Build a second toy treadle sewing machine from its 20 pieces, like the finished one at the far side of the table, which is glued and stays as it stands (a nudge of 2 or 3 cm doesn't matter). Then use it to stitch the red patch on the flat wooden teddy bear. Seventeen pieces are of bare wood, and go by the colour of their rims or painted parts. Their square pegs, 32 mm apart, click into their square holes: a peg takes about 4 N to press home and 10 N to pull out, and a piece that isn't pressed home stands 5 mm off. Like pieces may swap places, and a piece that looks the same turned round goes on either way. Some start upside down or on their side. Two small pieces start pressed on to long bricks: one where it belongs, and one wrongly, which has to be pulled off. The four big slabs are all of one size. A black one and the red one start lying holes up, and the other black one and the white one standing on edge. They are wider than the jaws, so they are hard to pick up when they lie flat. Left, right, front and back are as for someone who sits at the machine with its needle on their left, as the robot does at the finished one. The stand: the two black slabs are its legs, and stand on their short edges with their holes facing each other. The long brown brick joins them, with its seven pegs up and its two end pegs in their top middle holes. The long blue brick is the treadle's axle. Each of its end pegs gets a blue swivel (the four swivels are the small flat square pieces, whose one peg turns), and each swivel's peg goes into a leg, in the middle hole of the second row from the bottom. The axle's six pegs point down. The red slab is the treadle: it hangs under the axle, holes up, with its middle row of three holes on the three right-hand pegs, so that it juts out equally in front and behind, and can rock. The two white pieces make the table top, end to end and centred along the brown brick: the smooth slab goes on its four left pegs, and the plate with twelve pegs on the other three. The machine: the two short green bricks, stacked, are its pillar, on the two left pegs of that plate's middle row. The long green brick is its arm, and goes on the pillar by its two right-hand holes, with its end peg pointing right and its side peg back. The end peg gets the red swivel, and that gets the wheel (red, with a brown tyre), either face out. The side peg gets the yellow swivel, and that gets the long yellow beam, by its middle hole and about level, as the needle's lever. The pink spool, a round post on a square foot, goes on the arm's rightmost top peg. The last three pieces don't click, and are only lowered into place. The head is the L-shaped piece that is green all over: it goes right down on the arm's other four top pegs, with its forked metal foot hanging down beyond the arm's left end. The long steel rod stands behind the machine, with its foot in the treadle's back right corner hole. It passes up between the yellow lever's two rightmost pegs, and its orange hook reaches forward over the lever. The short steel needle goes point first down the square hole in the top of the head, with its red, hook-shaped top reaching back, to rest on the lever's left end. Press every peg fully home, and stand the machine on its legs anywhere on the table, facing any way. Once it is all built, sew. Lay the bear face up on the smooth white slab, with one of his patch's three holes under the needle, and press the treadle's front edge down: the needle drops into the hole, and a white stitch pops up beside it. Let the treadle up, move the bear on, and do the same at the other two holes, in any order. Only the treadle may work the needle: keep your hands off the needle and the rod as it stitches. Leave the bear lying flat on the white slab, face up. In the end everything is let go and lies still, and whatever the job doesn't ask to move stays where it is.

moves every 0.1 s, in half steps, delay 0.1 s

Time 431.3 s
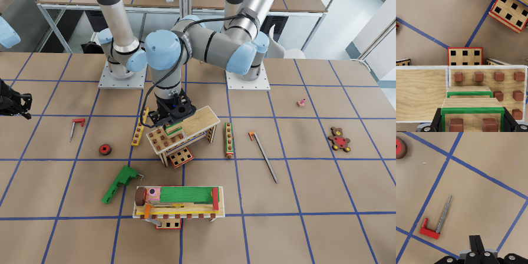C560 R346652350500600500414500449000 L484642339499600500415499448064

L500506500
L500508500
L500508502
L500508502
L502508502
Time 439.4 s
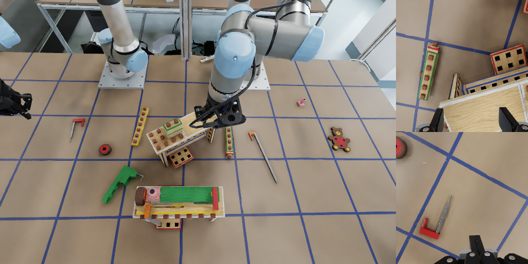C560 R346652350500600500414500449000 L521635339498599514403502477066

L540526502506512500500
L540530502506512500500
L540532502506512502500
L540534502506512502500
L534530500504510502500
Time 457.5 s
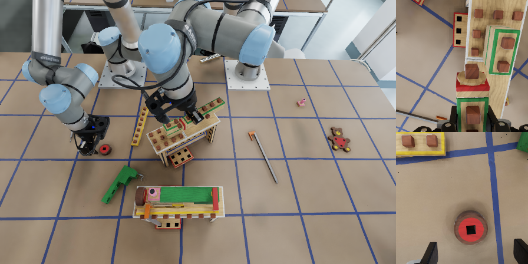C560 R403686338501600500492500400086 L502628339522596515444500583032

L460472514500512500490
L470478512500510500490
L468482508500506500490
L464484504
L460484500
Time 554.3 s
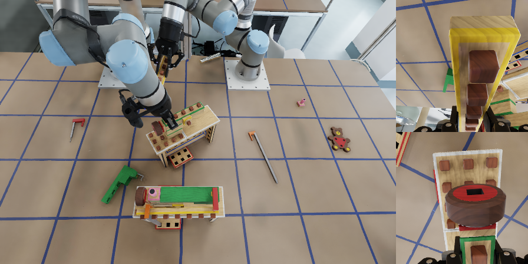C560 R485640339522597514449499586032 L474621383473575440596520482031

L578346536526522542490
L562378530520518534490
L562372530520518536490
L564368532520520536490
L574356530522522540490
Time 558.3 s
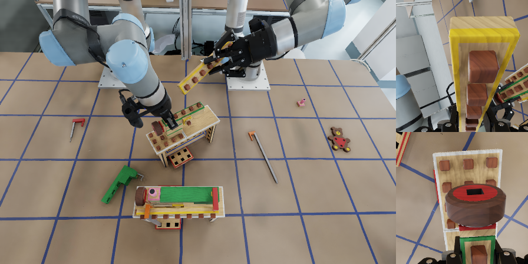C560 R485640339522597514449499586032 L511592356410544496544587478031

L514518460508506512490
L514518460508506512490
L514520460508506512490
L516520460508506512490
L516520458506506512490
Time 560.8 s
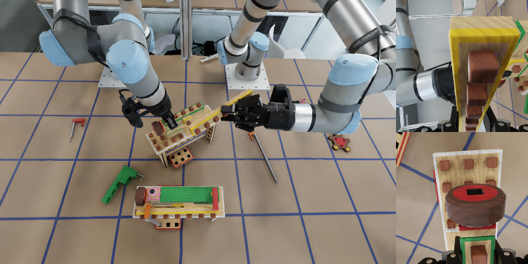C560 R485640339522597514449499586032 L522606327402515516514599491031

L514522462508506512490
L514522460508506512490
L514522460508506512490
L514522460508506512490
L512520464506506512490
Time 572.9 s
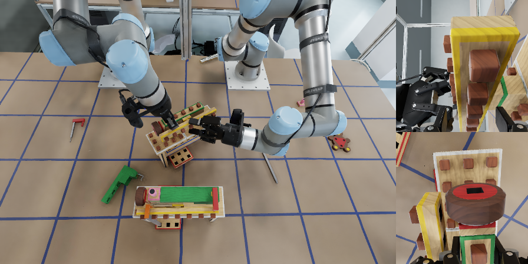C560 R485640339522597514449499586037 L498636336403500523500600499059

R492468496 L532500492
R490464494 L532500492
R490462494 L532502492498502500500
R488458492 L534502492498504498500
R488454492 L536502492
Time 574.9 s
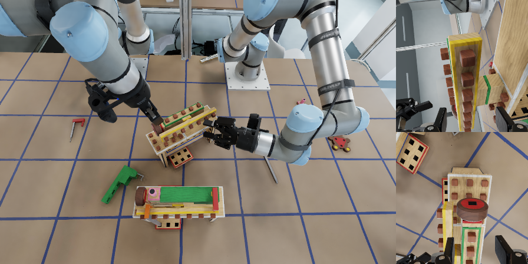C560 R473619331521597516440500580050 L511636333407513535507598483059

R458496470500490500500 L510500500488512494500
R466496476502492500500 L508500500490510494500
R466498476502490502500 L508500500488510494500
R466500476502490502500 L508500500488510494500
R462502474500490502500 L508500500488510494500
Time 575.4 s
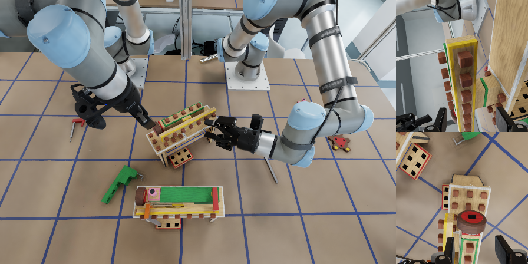C560 R467618326520596517436500577050 L512636333410519540510597476059

R460502472500490500500 L508498500488510494500
R460502470500490500500 L508498500488510494500
R458502470500490500500 L508498498486510492500
R458502470500490500500 L508498498486510492500
R466502474500492500500 L508500498488510494500
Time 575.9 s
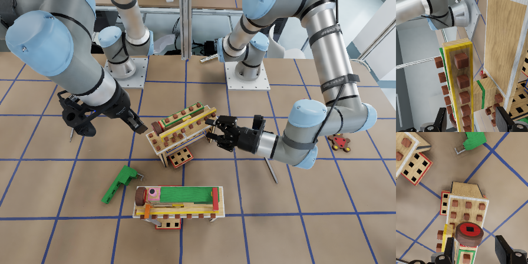C560 R461618322519597518432500573050 L513636333413524543512595469059

R466502474502492500500 L508500500488510494500
R464504474502492500500 L508500500488510494500
R462504472502490500500 L508500500488510494500
R460506472500490500500 L508498500488510492500
R460506470500490500500 L508498500488510492500
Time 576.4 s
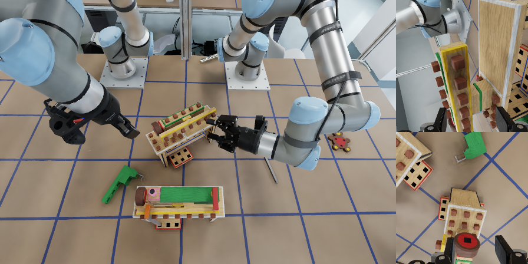C560 R456618318518596519429500570050 L514636333416530545513592463059

R458506470500490500500 L508498500488512492500
R458506470500490502500 L508498500486512492500
R466504476500492502500 L508498500488510494500
R466510476500490502500 L508498500488510494500
R466514476502490500500 L508498500488510494500
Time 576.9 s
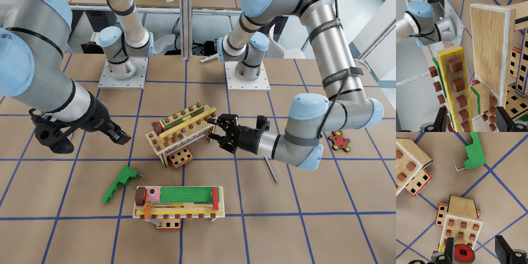C560 R451619314517597519426500567050 L515636333420535548514589457059

R466518476502490500500 L508498500488510494500
R464522474502490500500 L508498500488510494500
R464522474500490500500 L508498498488510492500
R462524474500490500500 L510498498486510492500
R462524472500490500500 L510498498486512492500
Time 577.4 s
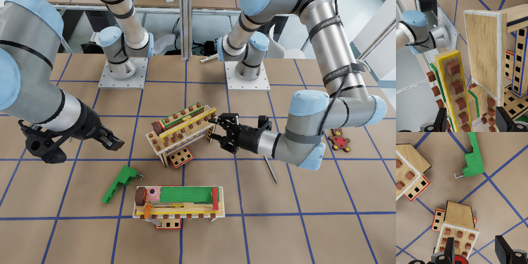C560 R446621311516596521422500563050 L517635333423541549515586451059

R468520478500492500500 L508498500488510494500
R472524480500492500500 L508498500488510494500
R474530482500492500500 L508498500488510494500
R476534482500490500500 L508498500488510494500
R476540482500490500500 L508498500488510494500
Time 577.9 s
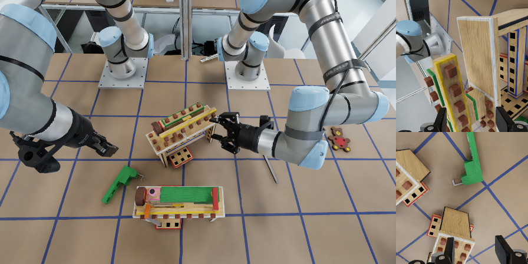C560 R441625307515597521419500559050 L518635333428547551515582445059

R474544482502490500500 L508498500488510492500
R474544482502490502500 L508498498486510492500
R474544482502490502500 L510498498486512492500
R478536486500490502500 L508498498488510494500
R482538488500490500500 L508498500490510494500
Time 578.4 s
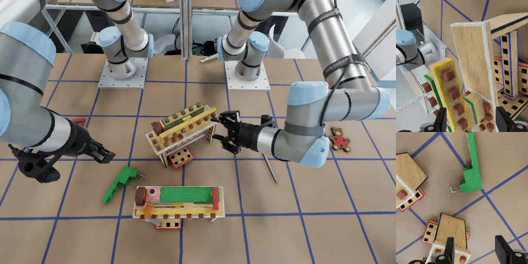C560 R438630305514597522416500555050 L519635333432553551515578439059

R484540490500490500500 L508498500490510494500
R484546490500490500500 L508498500488510494500
R484548490502490500500 L508498500488510494500
R484550490502490500500 L508498498486510492500
R484550490502490500500 L508498498486510492500
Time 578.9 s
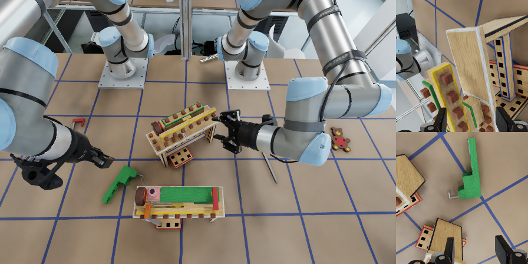C560 R436635303513597522414500551050 L520635333436557551514574434059

R484550490502490500500 L510498498486510492500
R486544492500492500500 L508498498488510494500
R486544492500492500500 L508498500488510494500
R486544492500492500500 L508498500488510494500
R486546490500492500500 L508498500488510494500
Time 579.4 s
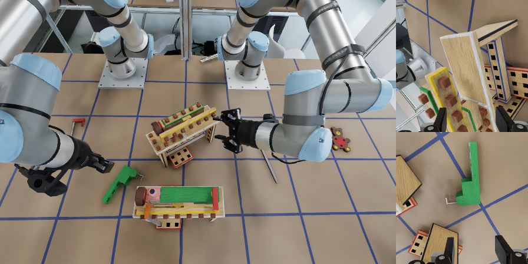C560 R434642302512597523411500546050 L521635333441563550513569429059

R484548490500490500500 L508498500488510494500
R484550490502490500500 L510498500488510492500
R484550490502490500500 L510498500488512492500
R484552490502490502500 L510498498486512492500
R486544492500492502500 L508498498488510494500
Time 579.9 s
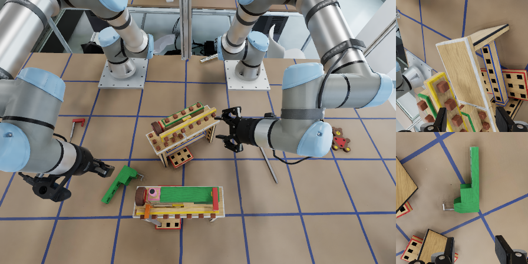C560 R431649300511596524409500542050 L523635333446568549511564424059

R486544492 L508498498488510494500
R486544492 L508498498488510494500
R486546492 L508498500488510494500
R486548492 L508498500488510494500
R486550492 L508498500488510492500
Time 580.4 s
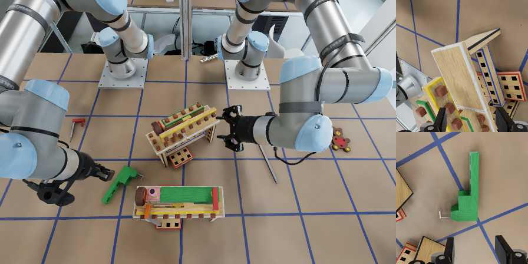C560 R430655299510597524408499539050 L524634333450573548509559420059

R486550492 L508498500488510492500
R484552492 L508498500488512492500
R486544492 L508500500490510494500
R486544492 L508500500488510494500
R486544492 L508500500488510494500
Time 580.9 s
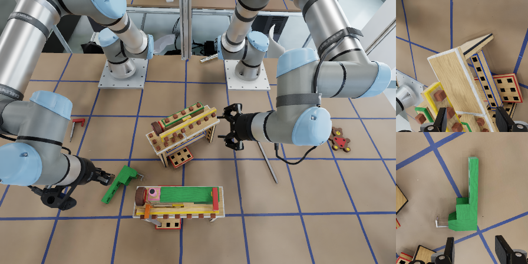C560 R428662297510597524408499539050 L525634333456577546507553416059

R486546492 L508498500488510494500
R486548492 L508498500488510494500
R486550492 L510498500488510492500
R486552492 L510498500488510492500
R486552492 L510498500486512492500
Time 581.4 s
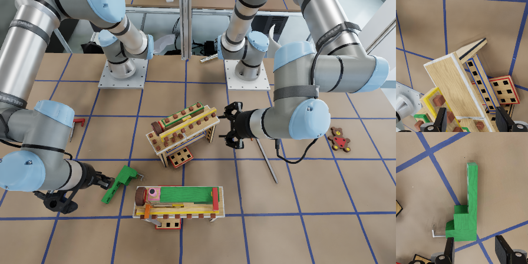C560 R426668296510597524408499539050 L526634333460581543504548413059

R488544494 L508500500488510494500
R490544496 L508500500488510494500
R492546500 L508500500488510494500
R492548502 L508498500488510494500
R494550502 L508498498488510494500
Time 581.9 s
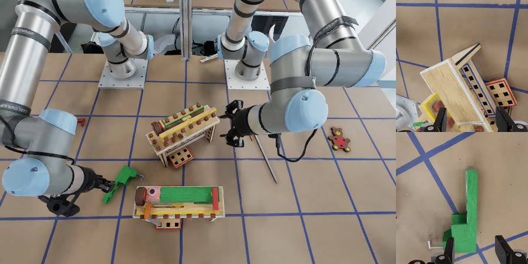C560 R424675295510597524408499539050 L527634333466585539501542409059

R494550502 L508498498488510494500
R494546502 L508498498490510494500
R494544502 L508500500490510494500
R494540502 L508500500490508494500
R496536502 L506500500492508494500
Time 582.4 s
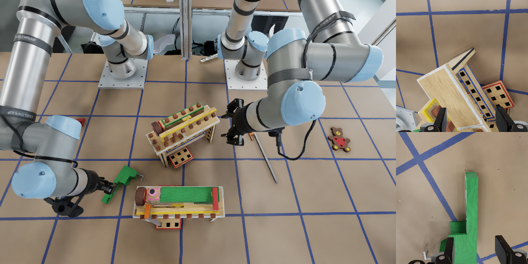C560 R424681295510597524408499539050 L528633333470589536498537407059

R496528502 L510498500484512490500
R498520502 L514496498478518488500
R498512502 L516496498476520486500
R498508502 L518496498474522484500
R498506502 L518496498474522484500
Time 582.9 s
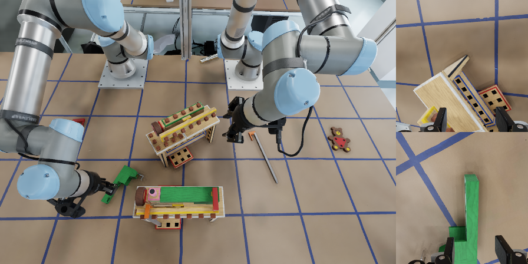C560 R424684295510597524408499539050 L530633333477592530493529405059

R498504502 L518496498474522486500
L516496498476520486500
L516496498478518488500
L514496498480518488500
L512498498482516490500
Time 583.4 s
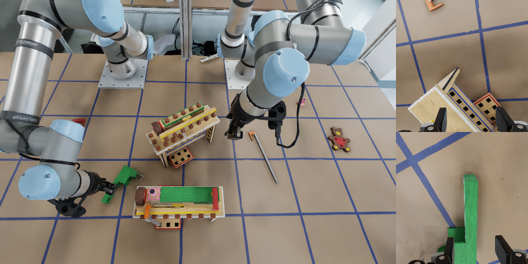C560 R423685296509597524408499539050 L532632333486597520484518403059

L512498500484514490500
L510498500486514492500
L510498500486512492500
L508498500488510494500
L508498498488510494500
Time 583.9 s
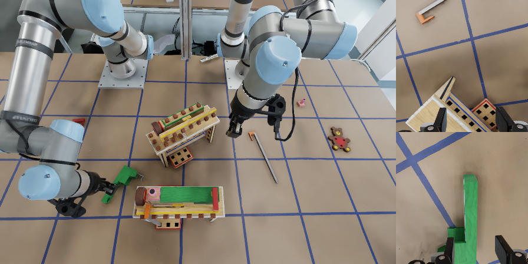C560 R423685296509597524408499539050 L534632333493599512477510403059

L508498498488510494500
L508498498488510492500
L508498498488510492500
L510498498488510492500
L510498500488512492500
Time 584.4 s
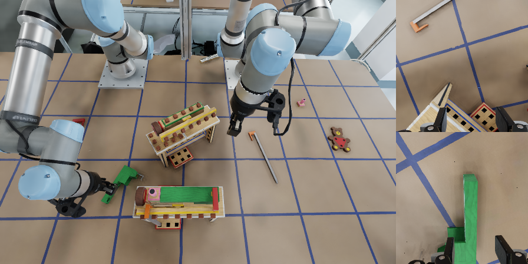C560 R423685296509597524408499539050 L535632332496600506473504404059

L510498500488512492500
L508498500490510494500
L504498500492506496500
L502500500496504498500
L502500500
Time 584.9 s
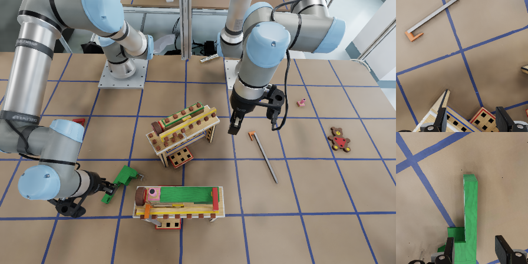C560 R423685296509597524408499539050 L536631332499600501468501405059

hold
hold
hold
R502510502
R504520504502502498500
R504528506
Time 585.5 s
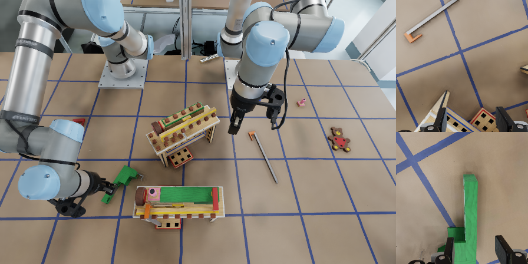C560 R423685296509597524408499539050 L536631332500600500467500405059

R504530508
R504534510
R502534508
R502534508
R502532508
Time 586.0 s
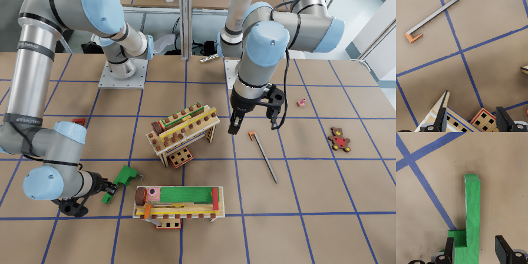C560 R424689296510596524408500540050 L536631332500600500467500405059

R502530508
R502528508
R502526508
R502524508
R504522506
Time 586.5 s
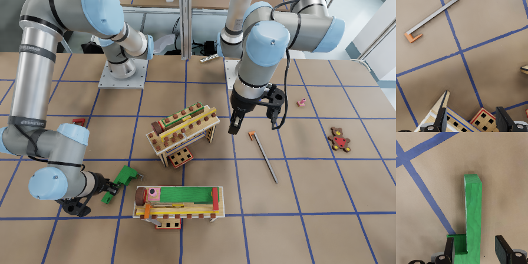C560 R424692297510596524408500540050 L536631332500600500468500405059

R504520506
R504518506
R502516506
R502516506
R502516506
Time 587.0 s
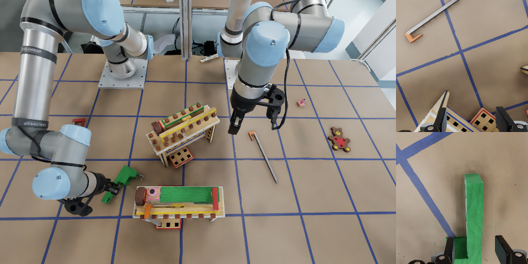C560 R424694298510596524408500540050 L536631332500600500468500405059

R502516504
R502514504
R502514504
R502514504
R502514506
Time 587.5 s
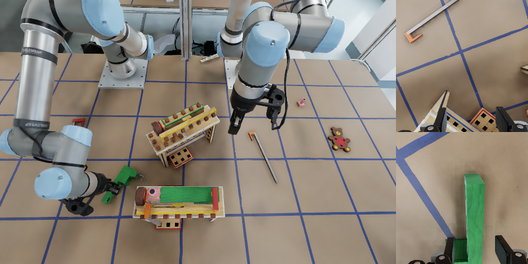C560 R424695298510596524408500540050 L536631332500600500468500405059

R502514506
R502514506
R502514504
R502514504
R502514504
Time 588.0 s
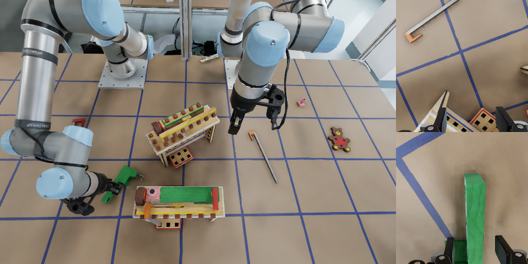C560 R424696298510596524408500540050 L536631332500600500468500405059

R502512504
R502510504
R502508504500500500460
R502506504500500500460
R502506502500500500460
